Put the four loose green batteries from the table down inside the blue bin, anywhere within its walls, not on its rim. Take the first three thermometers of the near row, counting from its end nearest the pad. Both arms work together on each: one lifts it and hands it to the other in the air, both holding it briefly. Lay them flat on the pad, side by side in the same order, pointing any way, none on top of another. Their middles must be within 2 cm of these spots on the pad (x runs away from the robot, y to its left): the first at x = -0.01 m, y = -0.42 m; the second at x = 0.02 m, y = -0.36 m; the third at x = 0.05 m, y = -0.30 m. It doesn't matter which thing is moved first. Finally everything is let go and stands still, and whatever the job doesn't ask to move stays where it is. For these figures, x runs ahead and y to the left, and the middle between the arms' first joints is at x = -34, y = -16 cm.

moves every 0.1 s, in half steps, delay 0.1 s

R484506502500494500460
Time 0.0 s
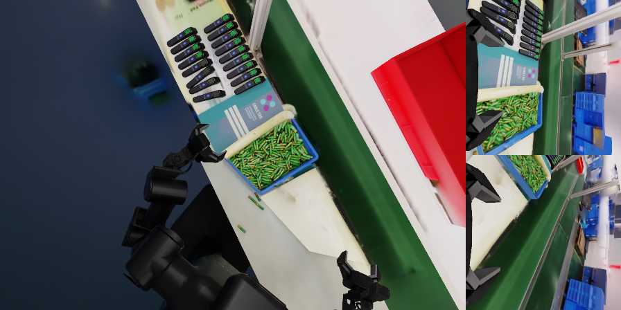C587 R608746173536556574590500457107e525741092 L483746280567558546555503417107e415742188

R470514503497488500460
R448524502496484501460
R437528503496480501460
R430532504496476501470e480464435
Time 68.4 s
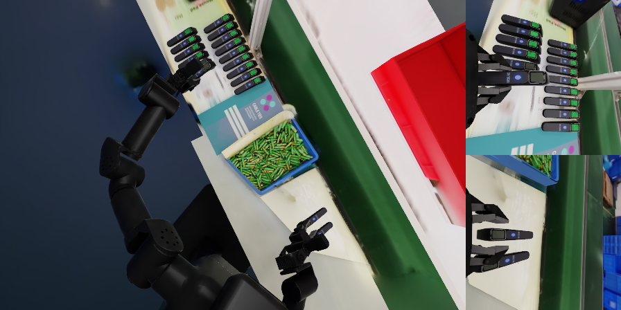C587 R574781189555575536555500417046e532739086 L455781349534583545556521420031e408712248

R478492530502474499508 L529496455500524500490
R471492535502468499500 L533496444500530500490
R467492536500466500500 L533496441501530502490
R468490537500466500500 L532498440500530503490
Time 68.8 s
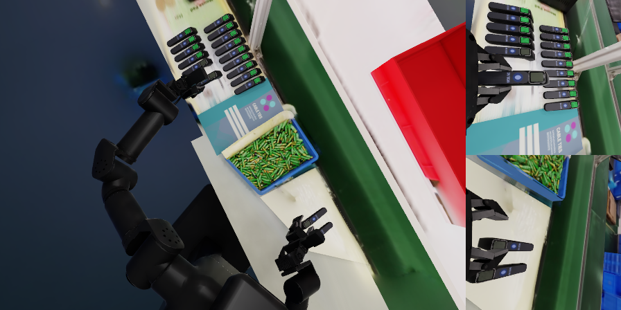C587 R569780195548575546569500428055e537738087 L461781340541583539542521412031e403710246

R468490537502466499500 L535496437498532501490
R470490536502468499500 L535496440500532500490
R470492536502468499500 L533498439500532500490
R470490536502466499500 L533500439498530501490
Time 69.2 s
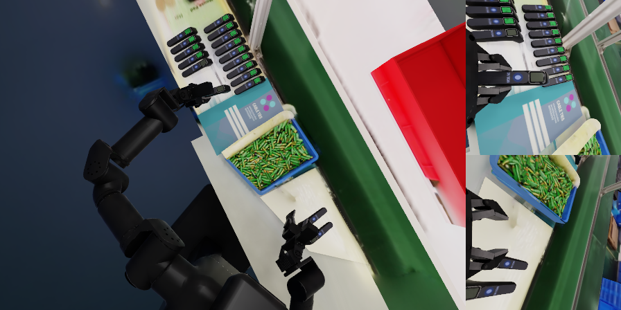C587 R562779202535575556584500446055e545738090 L468779328548583529521521405031e398707244

R470492536499466498500 L533500439498530501490e488496491
R470492536499466498500e534502534 L536498439500532500490e488498491
R471492538502466499500 L536496439502532499490
R471492535502468499500 L536496439500530500490
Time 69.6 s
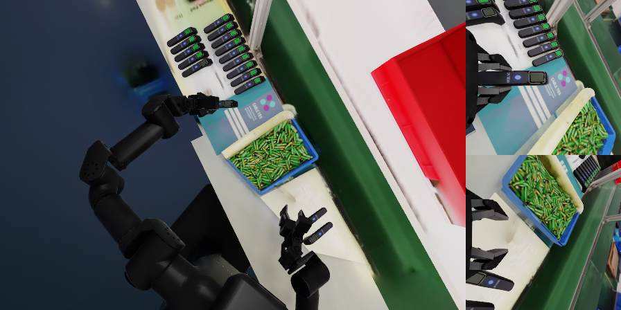C587 R555777209521575563595501468055e553738095 L476779316553583518500521402031e396706243

R471494535499468498500 L535496437498530501490
R470492536499468498500 L536496439500532500490
R473492536500468497500 L535496440500532500490
R471492535500466497500 L536496439500532500490
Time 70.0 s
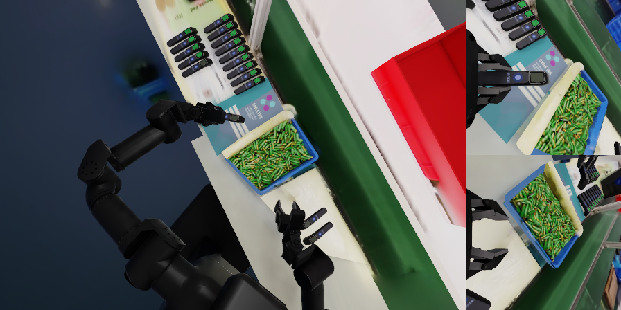C587 R548776216505575566600501491055e561737103 L482779304555583506479521405031e395704243

R471494535500466497500 L539492442500532500490
R474492535500468497500 L539492442500530500490
R473494534500468497500 L539492442502530499490
R471492535502468499500 L541492438500532497490
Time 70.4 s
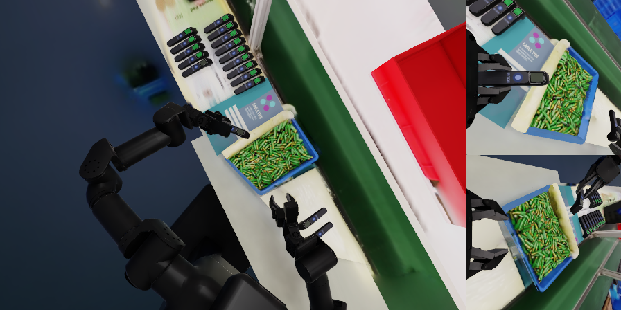C587 R541775222490575565599501515055e569734112 L489778292555584494459521411031e396705244

R471492535500466500500 L541492438499532498490e514522499
R473492534500466497500 L540492441499530498490e519524498
R475492537500468497500 L545492440500530497490
R471494535500468497500 L542492440500530497490
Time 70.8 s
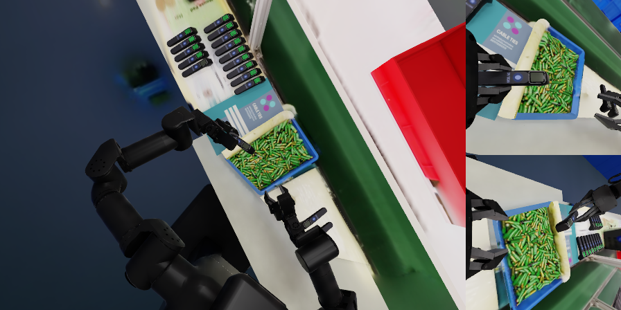C587 R534774229474575561593501538055e577729122 L496777280552584482440521423031e399708244

R471494538500468497500 L542490440499532498490
R470494536502468499500 L540492441499532498490
R474496538502478499500 L542492447500522497490
R476502534500490497500 L536494455500512497490
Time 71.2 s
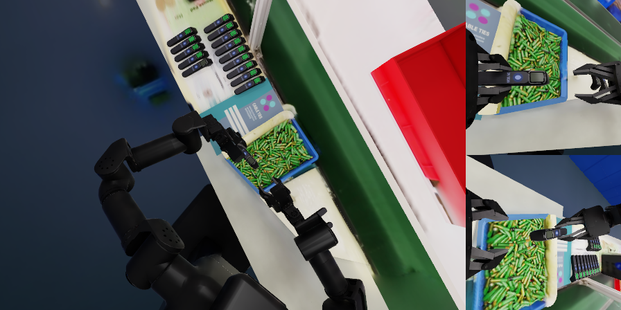C587 R528773236462575555582500557055e581724133 L503776268547583471425520437031e403712245

R476502528 L528494461500508500490
R480504523 L524496469
R488504520 L522496476
R488504517 L517498479
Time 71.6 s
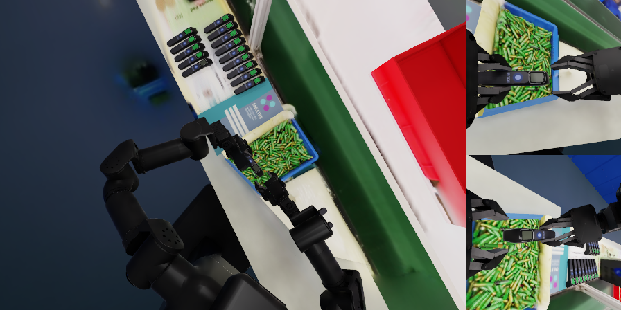C587 R523773241461575554581500559055e579724139 L509776261546583470423521440031e405714245

R493504513 L514498482
R493504511 L512498483
R495504509 L510498487
R493502508 L510498490
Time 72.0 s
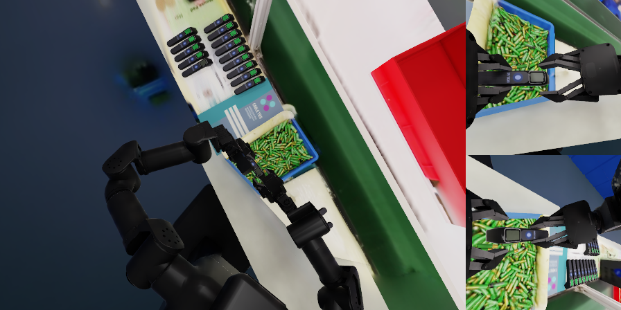C587 R522774244461575553581500559055e577724142 L511776258546583469423520440031e406715244

R496502508 L510498490
R496502505 L508496491
R496502505500498500460 L505496496
R496500505500498500460
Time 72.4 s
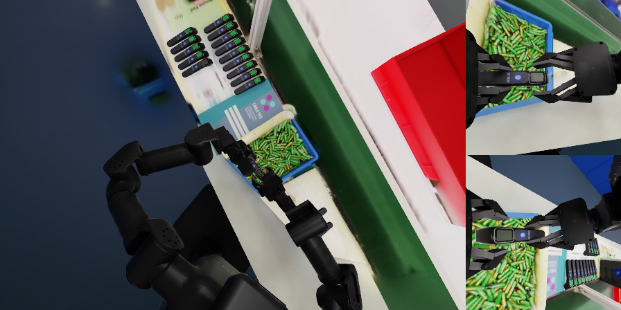C587 R521774245461575553581500559045e576725143 L512776257546583469422520440031e407716244

R498500504500498500460e492506503
R497500502500500500468e491506502
R496500501498500501468
R497498500498500501468
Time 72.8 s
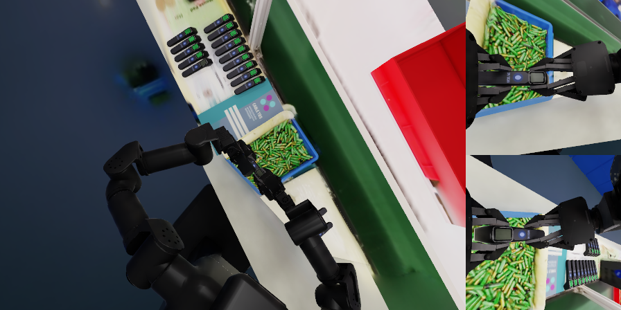C587 R521774245461575553580499559033e576725144 L512776257546584469423520440030e407716244

hold
hold
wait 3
L500500497499500498516
L500500497499500498516
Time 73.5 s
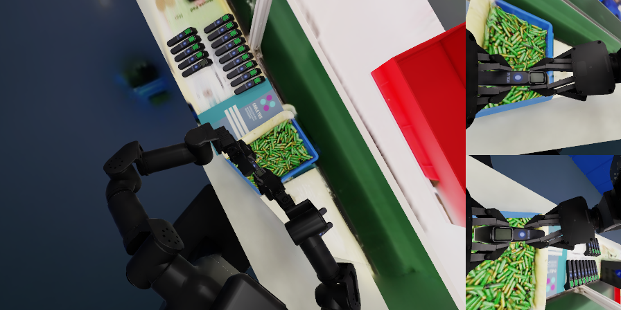C587 R521774245461576553581500559033e576725144 L512776257546583469423520440031e407716244

L502500499500500500514
L496504505501500502505
L497504502
L497504502
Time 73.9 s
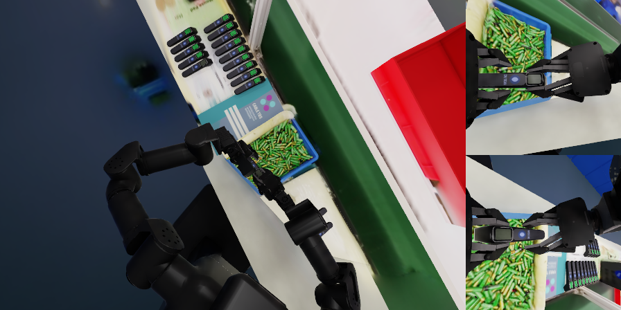C587 R520774245460575552580501560033e575725144 L512775256547583469422521441045e407716244

L498502501
R512502486 L490494510
R522502473 L483486523
R535504460500510500490 L472478539
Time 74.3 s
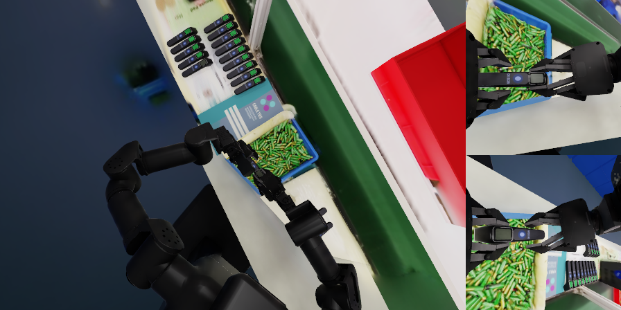C587 R521774244461575553580500560033e576725142 L511775257546583468422521441045e406715244

R540504457500518500490 L466476547
R541508458500528500490 L462478552
R539508462498536501490 L463480554
R536508462497538502490 L463482554
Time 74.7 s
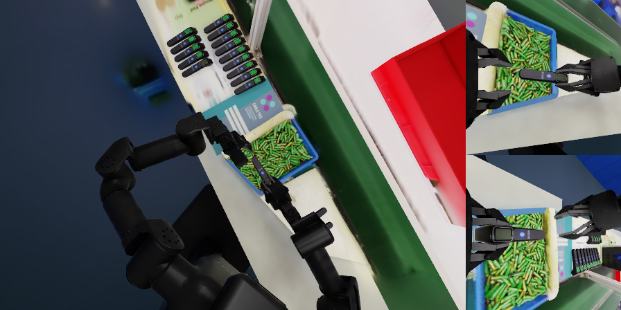C587 R530774237470575559589499546033e576728131 L505770266546583468422521441045e404710246

R536508462498540501490 L462482555
R537508463500540503490e445540442 L462480555
R532508463500538503490 L462480555
R533508464500538503490 L479488534
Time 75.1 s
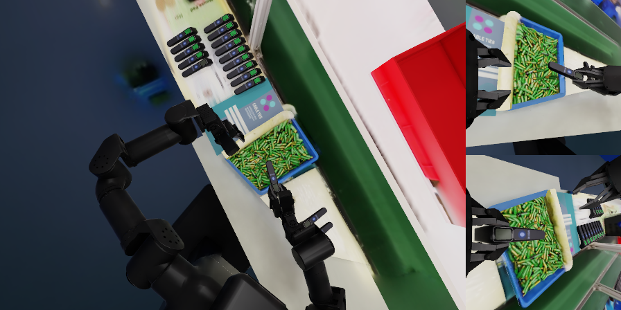C587 R538775230488575565598498520033e567736120 L498767276546583468422521441045e402706248

R530508464498538504490 L494494515
R533508461498540504490
R533508461500540503490
R533510461500538503490e447512460
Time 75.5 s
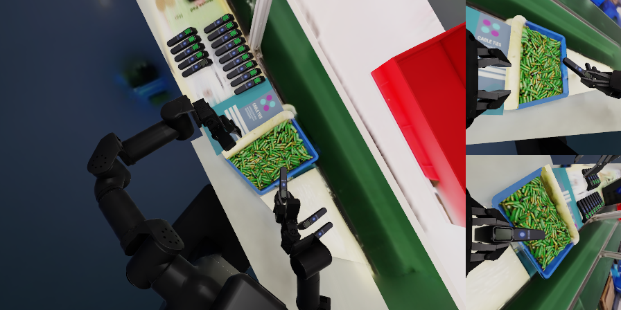C587 R546776223506575566600499492033e555741111 L496766279546583469422521441045e401705248

R533508464500538503490e450510465
R539508462498540501490
R539510459500540503490
R537514459500538503490
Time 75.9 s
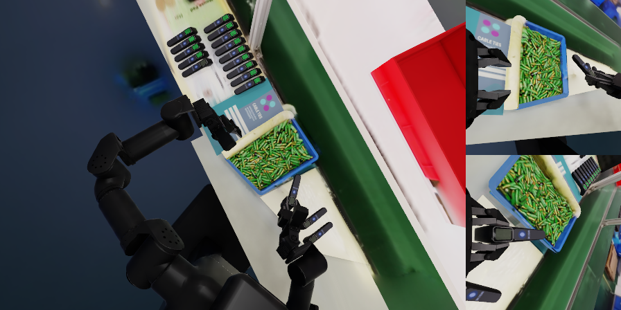C587 R555778216524575561593499464033e544743105 L496766279546583469422521441045e401705248

R537516459498538501490
R531518466498540501490
R528520471500540503490e463500488
R517528477500538503490e469500493
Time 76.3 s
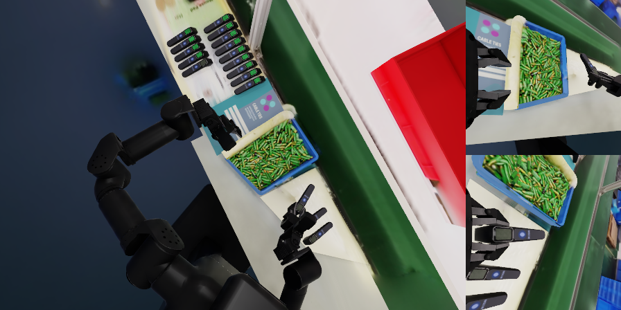C587 R563780209541575552579499439033e533744101 L496766279546583469422521441045e401705248

R514532479498538501490
R505540484498536501490
R503542488500532503490e481502508
R497534490498520504490e507500502
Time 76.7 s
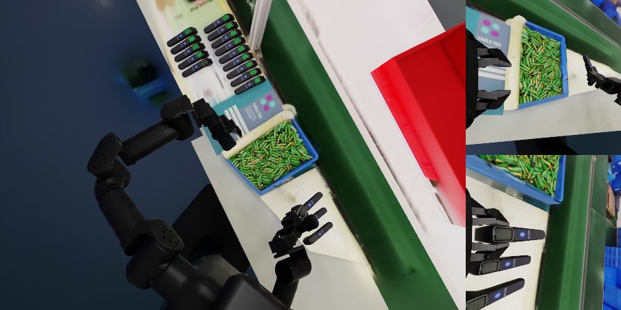C587 R567786205553575539559500420033e527744101 L496766279546583469422521441045e401705248

R499528496497506500490
R503524500
R500524500
R500518500e534498494
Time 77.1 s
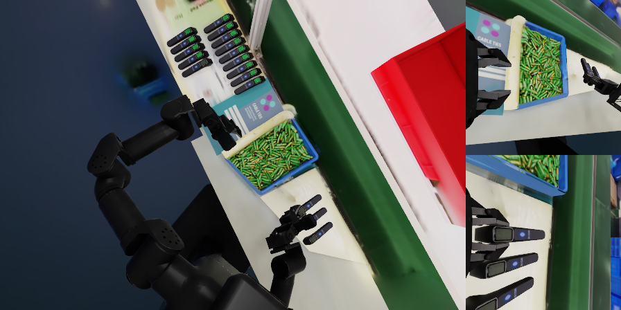C587 R567792204555576535554499416033e528744101 L496766279546583469422521441045e401705248

R500514500e539498492
R504512499
R500512500
R500512500
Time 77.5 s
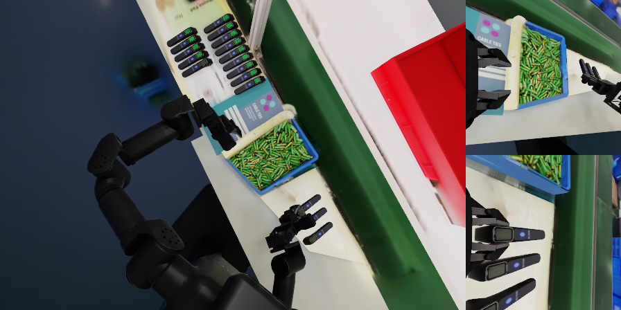C587 R567794204555576535554499416033e532744100 L496766279546583469422521441045e401705248

R500512500e522498498
R500508500e526498498
hold
hold
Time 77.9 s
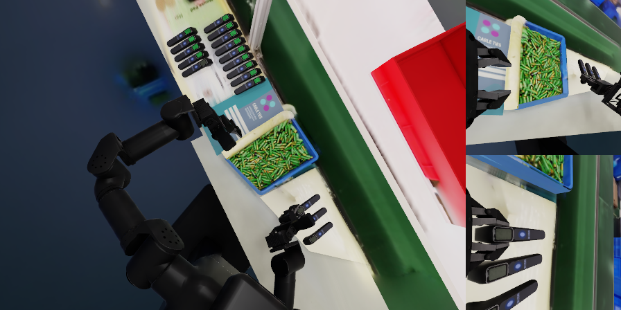C587 R567796204555576535555499416033e535743100 L496766279546583469422521441045e401705248

hold
hold
R500500500500500500514
R500500500500500500513
R500500500500500500511
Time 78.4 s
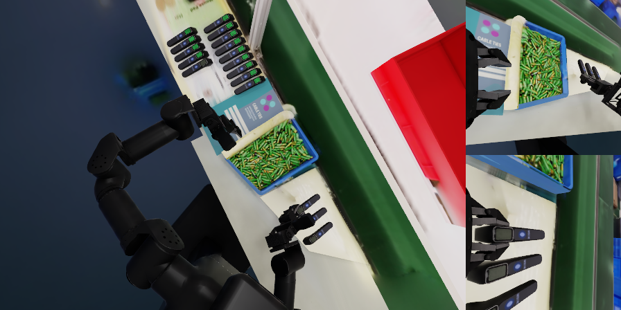C587 R567796204555576535555499416037e535743100 L496766279546583469422521441045e401705248

hold
hold
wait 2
R500480500
R500458500
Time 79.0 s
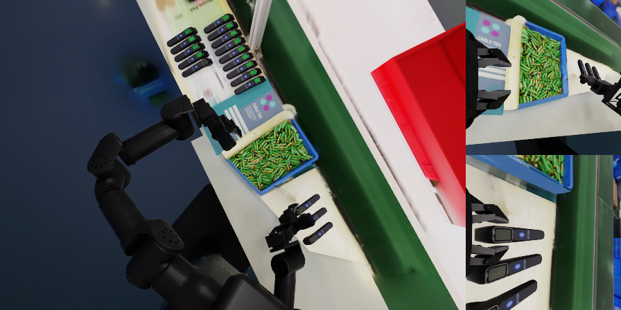C587 R567796204555576535555499416044e535743100 L496766279546583469422521441045e401705248

R495432496
R487418490
R474418482
R464424477
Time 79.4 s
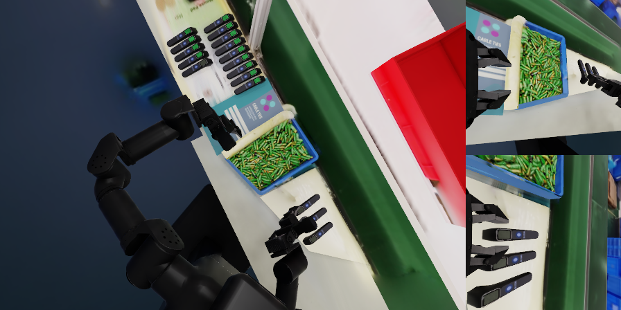C587 R564782202555576535555499416044e535743099 L496766279546583469422521441045e401705248

R475458484
R489488496e479500499
R496502501e483502501
R498500501
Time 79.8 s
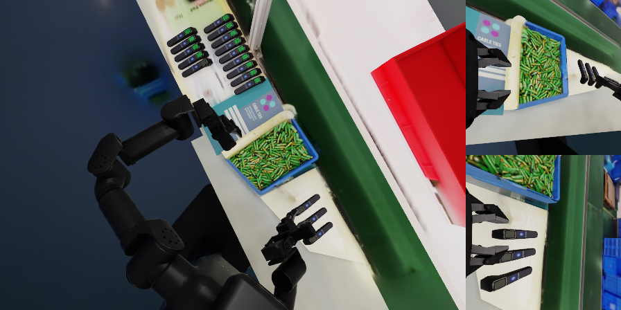C587 R561775200555575535555499416044e533743097 L496766279546583469422521441045e401705248

hold
hold
hold
hold
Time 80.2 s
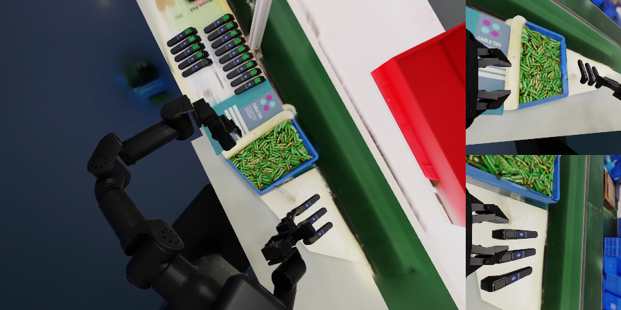C587 R561775200555575535555499416044e532743097 L496766279546583469422521441045e401705248

hold
hold
hold
hold
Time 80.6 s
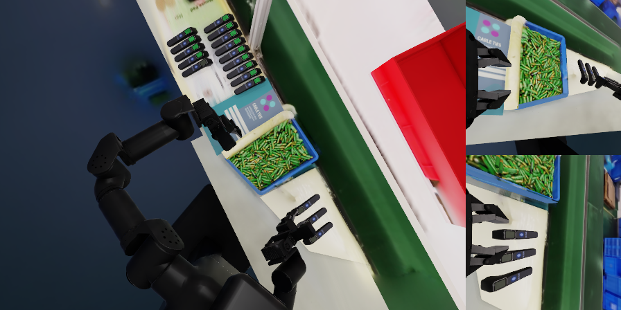C587 R561775200555576535555499416044e532743097 L496766279546583469422521441045e401705248

hold
hold
hold
hold
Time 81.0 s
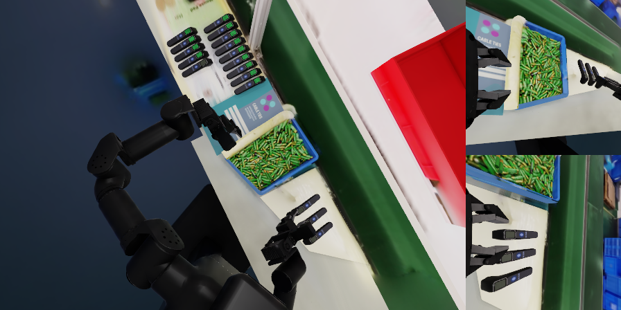C587 R561775200555576535555499416044e532743097 L496766279546583469422521441045e401705248

done
